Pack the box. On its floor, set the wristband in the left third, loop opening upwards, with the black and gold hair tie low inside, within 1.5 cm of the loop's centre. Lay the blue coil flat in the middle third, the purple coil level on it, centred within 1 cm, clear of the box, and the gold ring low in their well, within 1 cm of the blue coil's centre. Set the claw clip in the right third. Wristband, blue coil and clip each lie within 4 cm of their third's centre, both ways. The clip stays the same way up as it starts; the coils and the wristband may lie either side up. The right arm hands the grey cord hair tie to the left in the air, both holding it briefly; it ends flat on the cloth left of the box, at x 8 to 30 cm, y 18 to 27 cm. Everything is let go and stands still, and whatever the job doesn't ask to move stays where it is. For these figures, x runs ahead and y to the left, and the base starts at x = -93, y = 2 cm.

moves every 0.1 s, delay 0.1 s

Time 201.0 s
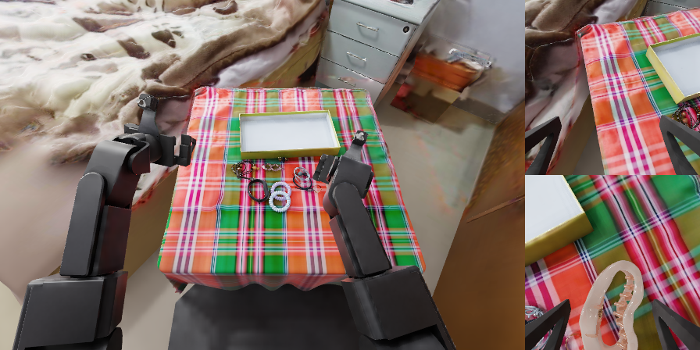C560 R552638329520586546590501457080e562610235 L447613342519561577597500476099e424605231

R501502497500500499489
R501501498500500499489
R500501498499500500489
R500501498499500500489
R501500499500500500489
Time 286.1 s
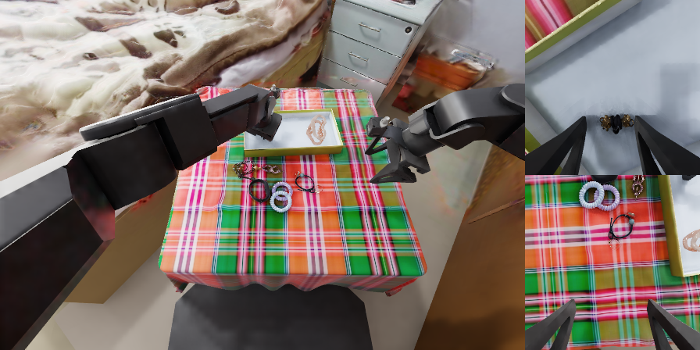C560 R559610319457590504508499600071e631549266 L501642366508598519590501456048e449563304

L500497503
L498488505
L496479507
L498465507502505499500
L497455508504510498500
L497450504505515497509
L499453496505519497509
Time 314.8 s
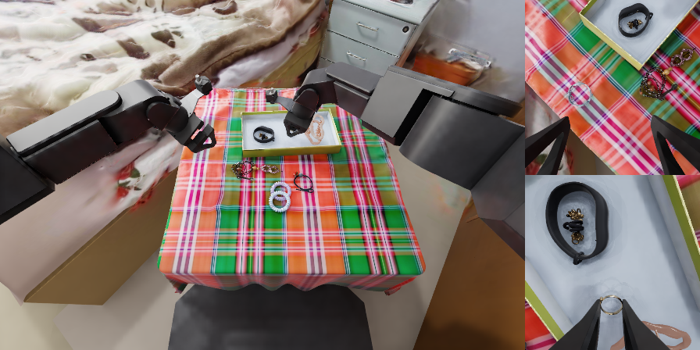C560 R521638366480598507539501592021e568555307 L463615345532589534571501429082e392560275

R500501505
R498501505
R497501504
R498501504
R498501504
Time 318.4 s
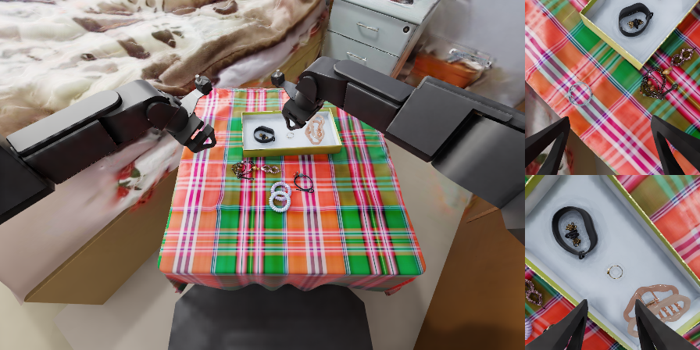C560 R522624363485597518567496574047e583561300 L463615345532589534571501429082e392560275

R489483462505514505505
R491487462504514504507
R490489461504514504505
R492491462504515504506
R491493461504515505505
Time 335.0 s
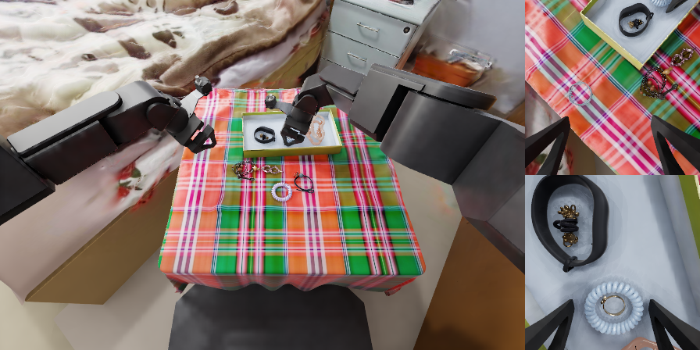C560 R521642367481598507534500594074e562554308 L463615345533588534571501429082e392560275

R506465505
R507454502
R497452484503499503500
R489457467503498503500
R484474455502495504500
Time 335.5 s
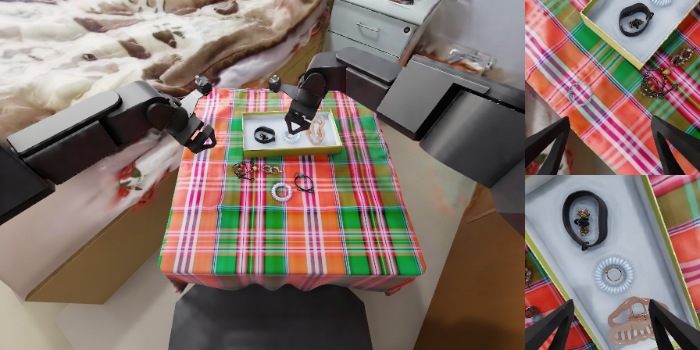C560 R523625364482598507538500592074e577554305 L463615345533588534571501429082e392560275

R484487456501495504500
R488490461501497502500
R495491478
R496494477
R497496473
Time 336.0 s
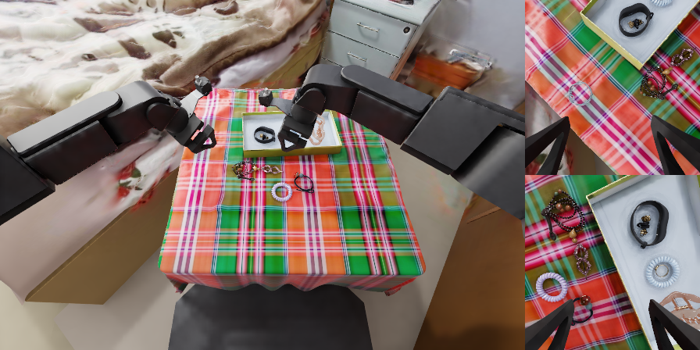C560 R517620346479597507534500594074e590561297 L463615345533588534571501429082e392560275

R496498462501499502500
R498499475
R499499476e510498495
R498499474e510498495
R498502463501497499500
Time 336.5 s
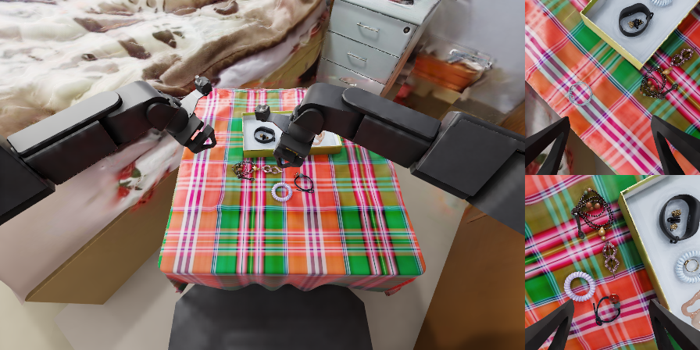C560 R514621335476597508537501593074e594566292 L463615345533588534571501429082e392560275

R497500476
R499513479499498499496
R502517485e502500497
R502520482e502501497
R503517484
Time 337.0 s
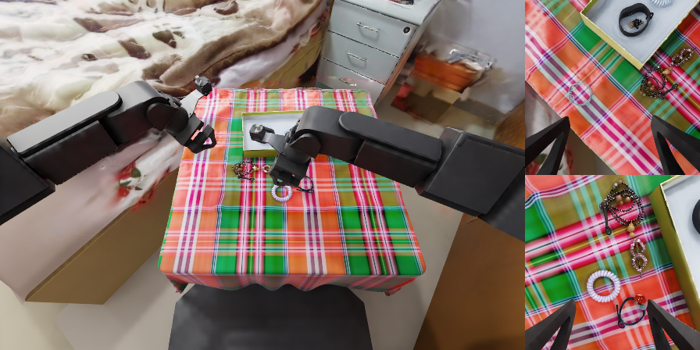C560 R511624323475597509535501594071e596568290 L463615345533588534571501429082e392560275

R505509492
R505509496
R505510500
R506513500
R506513500
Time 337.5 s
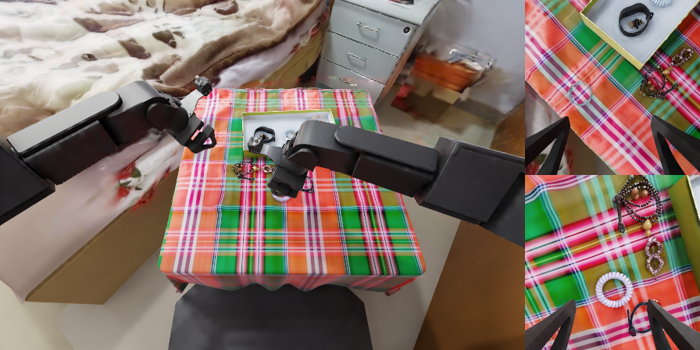C560 R510628319475596509534501594071e596570289 L463615345533588534571501429082e392560275

R506512500
R504511500
R504512499e499497502
R504510500e499496502
R504505501
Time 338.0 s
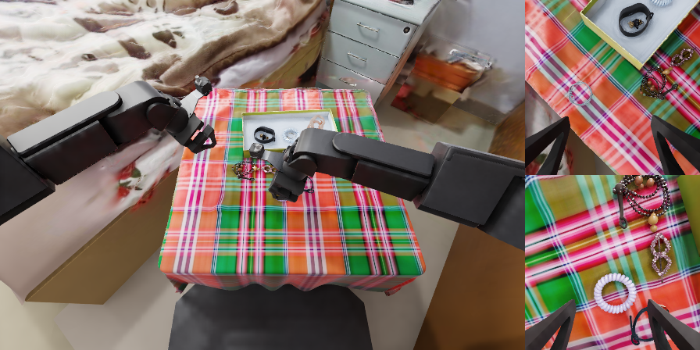C560 R511633318475597508534501594071e596571288 L463615345533588534571501429082e392560275

R503501504
R503500503
R503500504
R502499503
R502499503
R502500503
R502500503
R503500503
R503499504
R502499504
R502500502
R502500502
R502500502
R502500502
R502500502
R501500502
R501499502
R501498502
R501498502
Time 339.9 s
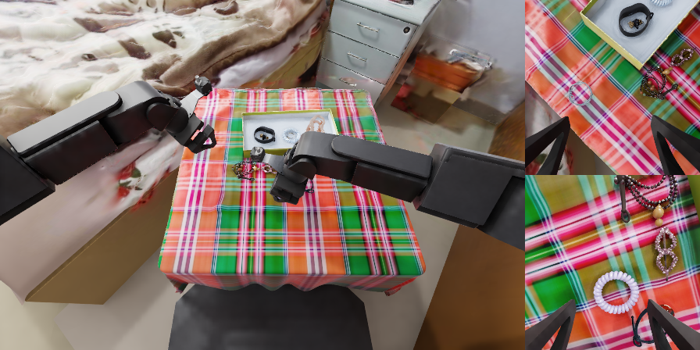C560 R512635318477597507534501594071e595571288 L463615345533588534571501429082e392560275

R500498502
R502504502
R503510503
R504509502
R503509500
R501508499
R501510498
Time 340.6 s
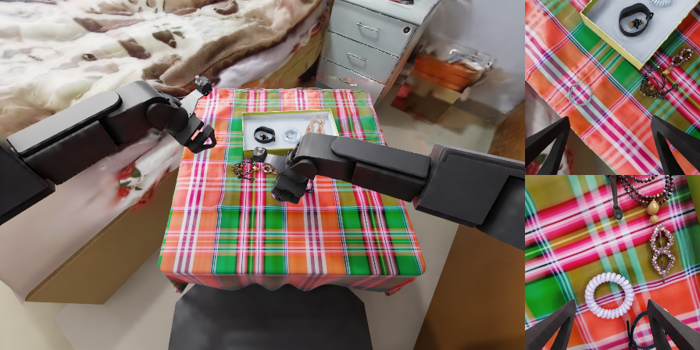C560 R513637320476597509535500594071e595571288 L463615345533588534571501429082e392560275

R499509497
R498509495
R496509495
R495510494
R495507494
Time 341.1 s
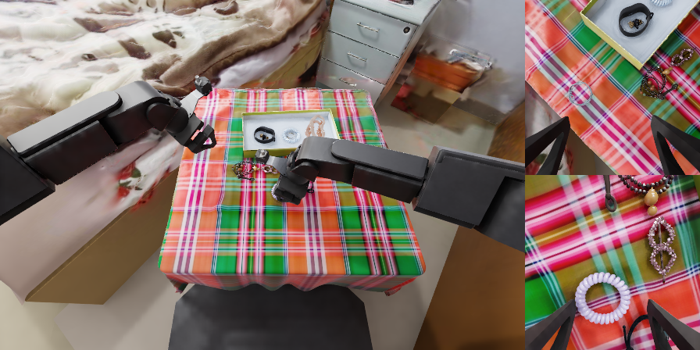C560 R514641321477597509535499594071e595571288 L463615345533588534571501429082e392560275

R496504494
R495502495
R495502496
R496501496
R497501497
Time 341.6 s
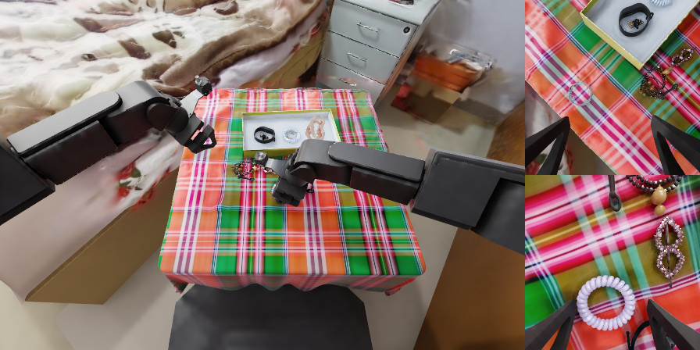C560 R514642320477597509535500594071e594572288 L463615345533588534571501429082e392560275

R497501497
R497501497
R497500497
R497500497
R498500497
R498500497
R498500497
R498500497
R498500498
R498499498
R498499498
R498499498
R498499498
R498499498
R497499498500500501495
R498499498500500501495
R499500499500500500492
R499499500500500500492
R499499500500500500492
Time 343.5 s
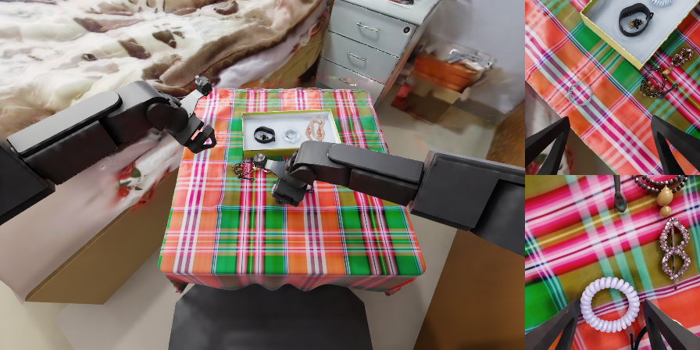C560 R513643320477597508534500594061e594573287 L463615345533588534571501429082e392560275

R501499501500501500492
R501499501500501500492
R501499501500500500492
R501499501500500500495
R502499501500501500495
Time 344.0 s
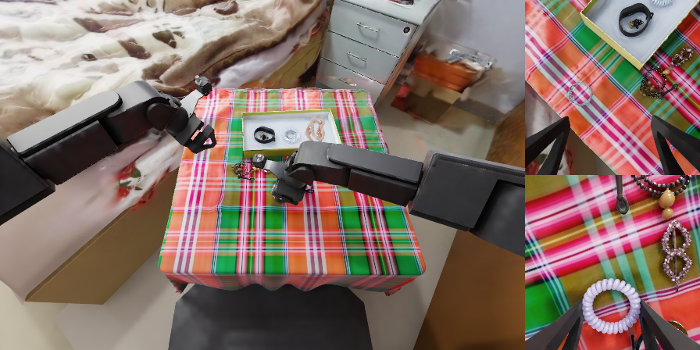C560 R513643319476597508534500594053e594573288 L463615345533588534571501429082e392560275

R502499501500501500506
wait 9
R501490501
R502482502
R502466505
R504451512502499500500
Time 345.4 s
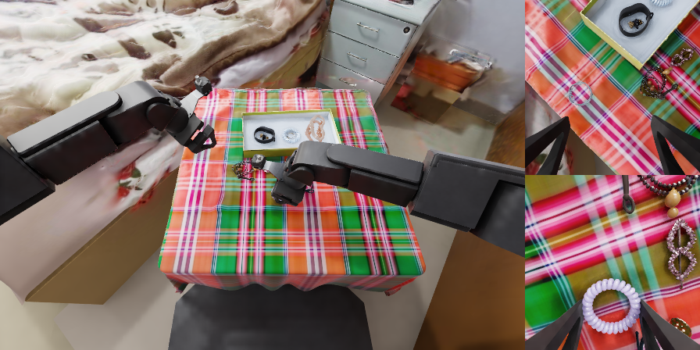C560 R512642318477597507534501594053e594573287 L463615345533588534571501429082e392560275

R507446532504497501500
R508448548504497502500
R512465553504499500500
R515482551503501498500
R512489545
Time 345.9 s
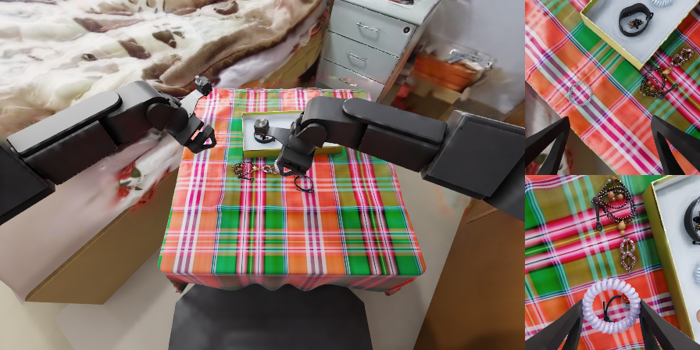C560 R514624328475597506528501596053e596562293 L463615345533588534571501429082e392560275

R507490545501500499500
R503489547
R505491547502500500500
R508494546
R509496546501500499500
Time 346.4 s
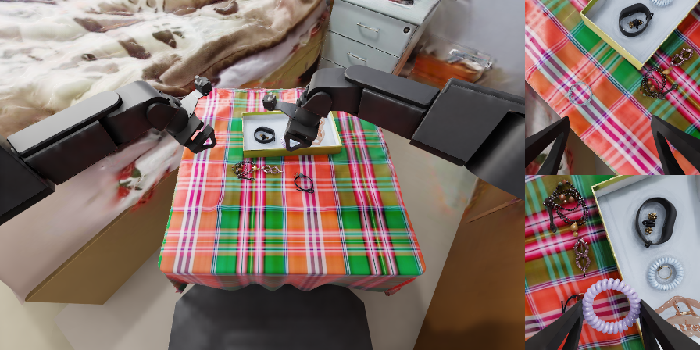C560 R519623348475597505526502596053e590555300 L463615345533588534571501429082e392560275

R508497546
R508506539502500497500
R507511530502501497500
R507513521
R505508518
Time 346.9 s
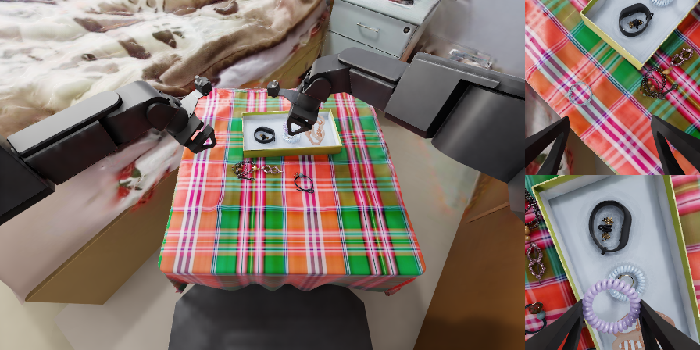C560 R521628363474596505525501597053e577550307 L463615345533588534571501429082e392560275

R503499515
R502497512
R500498508
R499500506
R497500505
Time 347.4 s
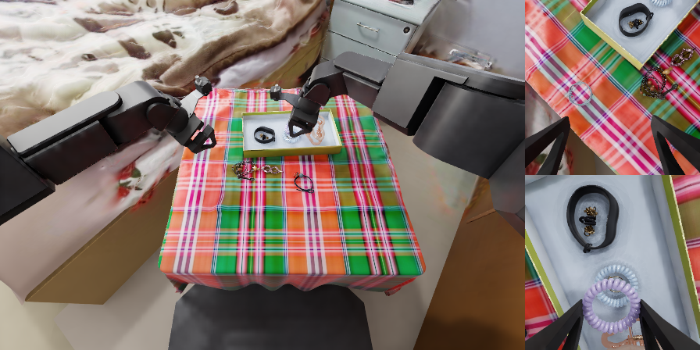C560 R523633366475597506526501596053e570550308 L463615345533588534571501429082e392560275

R497500504
R498501504
R498501504
R498499504
R498496503
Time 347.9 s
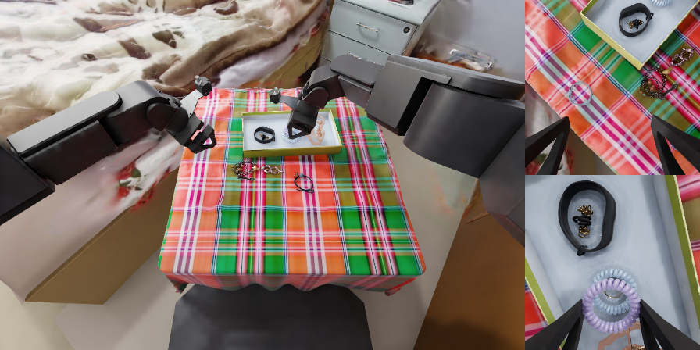C560 R523636367475597506526500596053e567550309 L463615345533588534571501429082e392560275

R498494503
R498494503
R498494503
R498494503
R498494503
R498494503
R497495502
R498496502
R498496502
R500495503
R501495503
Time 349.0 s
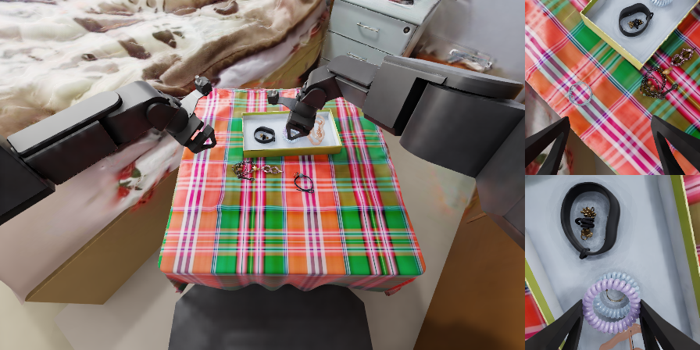C560 R522637367476597506525500597053e566551309 L463615345533588534571501429082e392560275

R501495503
R501495503
R501495503
R502495503
R502495503
R502496504
R502496504
R501495503
R501495503
R501495503
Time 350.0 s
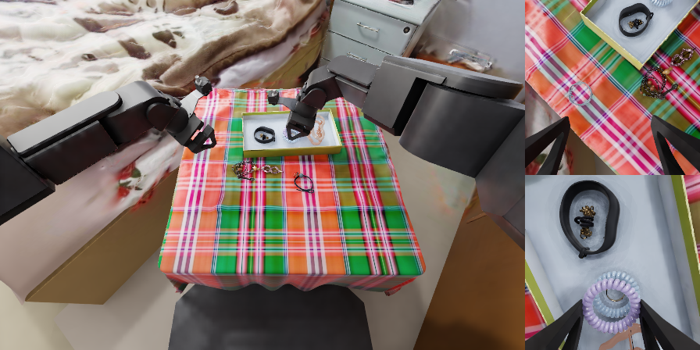C560 R522637367476597506525501597053e565551309 L463615345533588534571501429082e392560275

R502495503
R501495503
R502495503
R502495503
R501495503
R502495503
R502495503
R502495503
R501495503
R502495503
R502495503
R502495503
R501495503
R501499504500502501500
R500502504500504500500
R501503503500504499500
R498504500500503501500
R498507499500504501500
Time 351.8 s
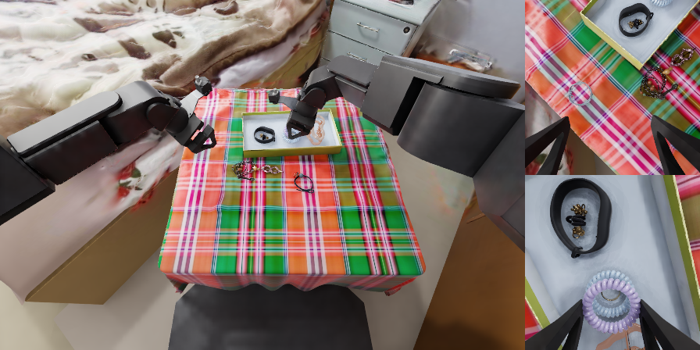C560 R523637368477597507528499596053e564551309 L463615345533588534571501429082e392560275

R498507498
R497510495
R497509495
R497507495
R498505496
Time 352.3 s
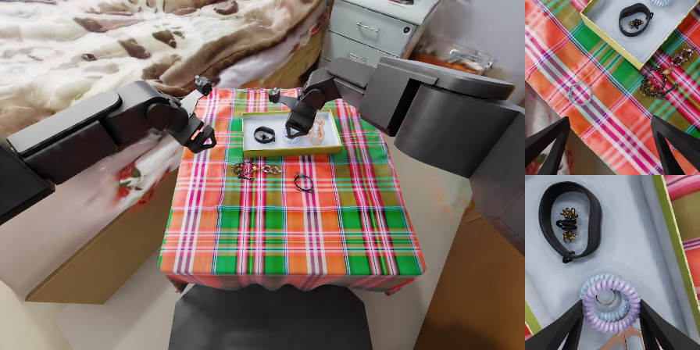C560 R522638369476597509531499595053e563551309 L463615345533588534571501429082e392560275

R499505496
R499505496
R499504496
R498504495
R498504495
R499504495
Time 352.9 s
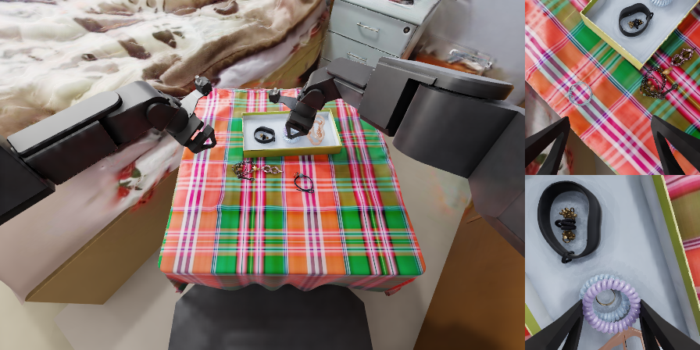C560 R522638369476597509532499595053e563551309 L463615345533588534571501429082e392560275

R499505495
R499505495
R499505495
R499504496
R498505494
R496504493
R497503494
R499502496
R503501499
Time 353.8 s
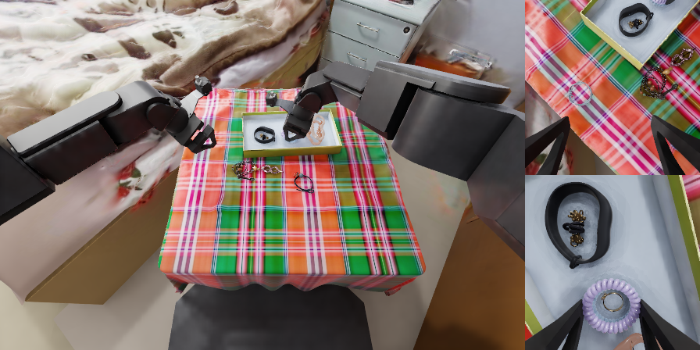C560 R521640368477597508530499595053e563552309 L463615345533588534571501429082e392560275

R503501499
R503501499
R503501499
R503501499
R503501499
R503501499
R503501499
R503501499
R503501499
R503501499
R503501499499501500528
R503501499499501500528
R502500499500500500518
hold
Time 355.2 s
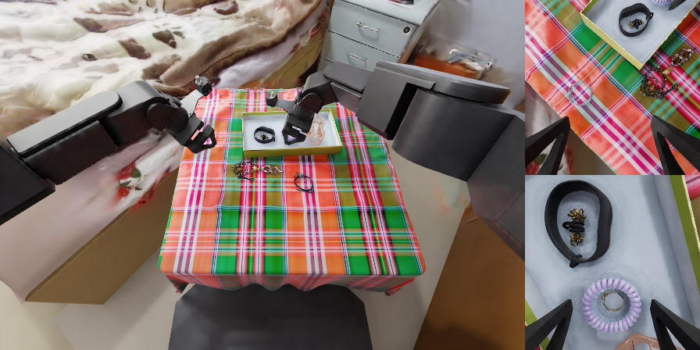C560 R521640368477597508531499595078e563552309 L463615345533588534571501429082e392560275

hold
R503500500
R503500500
R505492502
R507484505
R506468506501501503500
R504457505502501505500
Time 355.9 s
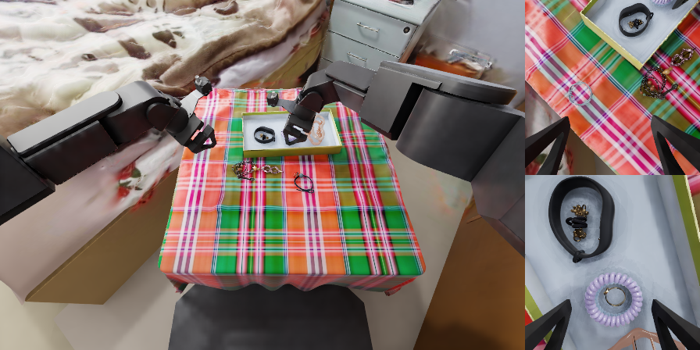C560 R522639367477597507531500595080e565552308 L463615345533588534571501429082e392560275

R510447506505499509500
R517444505506498512500
R525457503506499510500
R526472502505500506500
R518482499503499505500
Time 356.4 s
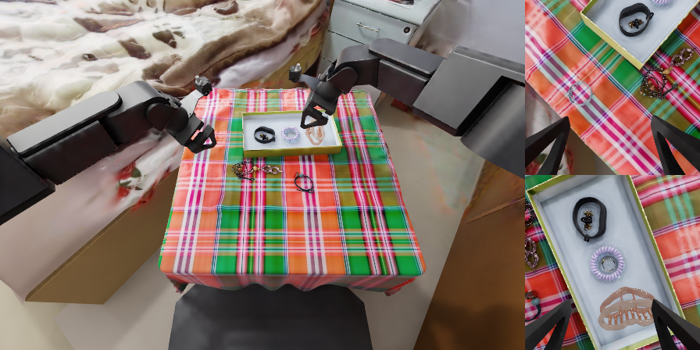C560 R532620367464593511532501595080e588549304 L463615345533588534571501429082e392560275

R511486499502499505500
R509489501502500503500e511500494
R510491501501500503500e510501494
R509495499
R511500499501500501500
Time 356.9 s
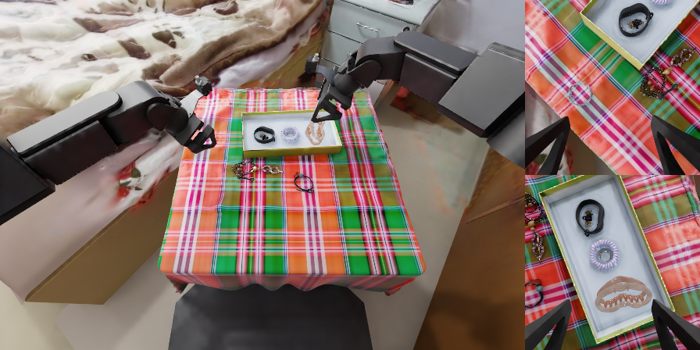C560 R536615367458590513531500595080e596548301 L463615345533588534571501429082e392560275

R512499499501501501500
R511498499501501501500
R510498499501500502500
R508498499
R507499500
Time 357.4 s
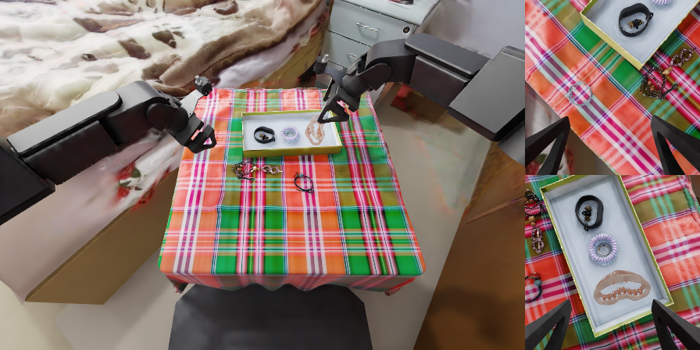C560 R540615366455588515531500595080e599548299 L463615345533588534571501429082e392560275

R505499500
R504499500
R504499500
R503499500
R503499500
R502499500
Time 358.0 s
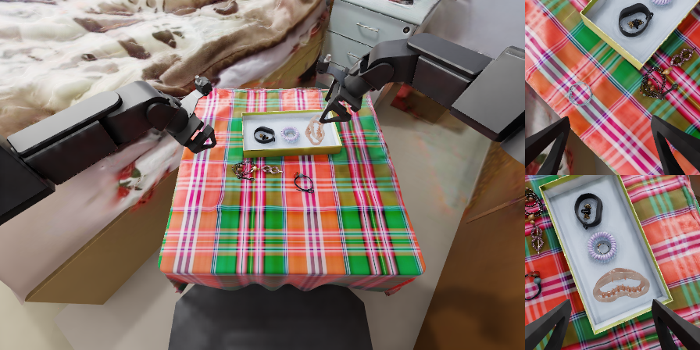C560 R541615366455588515531500595080e599548299 L463615345533588534571501429082e392560275

hold
hold
hold
hold
hold
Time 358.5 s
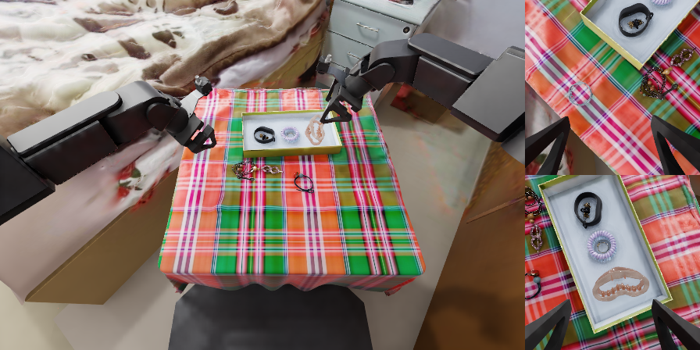C560 R541615366455588515531500595080e600548298 L463615345533588534571501429082e392560275

hold
hold
hold
hold
hold
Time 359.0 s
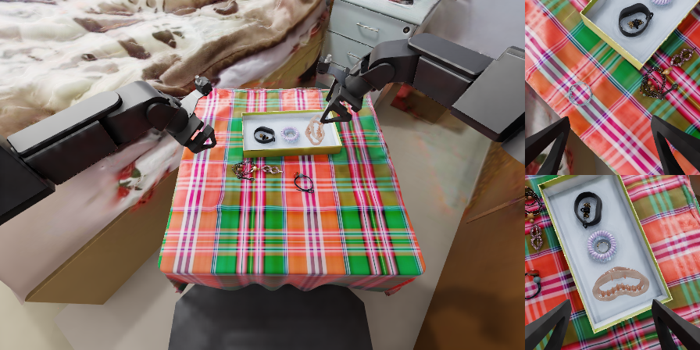C560 R541615366455588515531500595080e600548298 L463615345533588534571501429082e392560275

hold
hold
hold
